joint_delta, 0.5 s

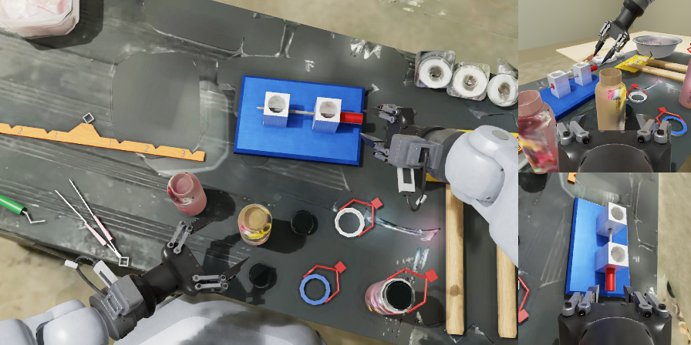R joints -12 51 -63 69 5 0 -22, 522 -117 99, 35 48 -80, 87 13 47, 40. L joints 80 -52 19 -87 -15 -18 -11, 274 51 102, 69 -58 -42, -64 -77 0, 82. Camera 165 -23 1134, 21 6 -98, 26 -97 0

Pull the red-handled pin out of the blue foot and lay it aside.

R489552498429498519509492 L500500500500500500500501
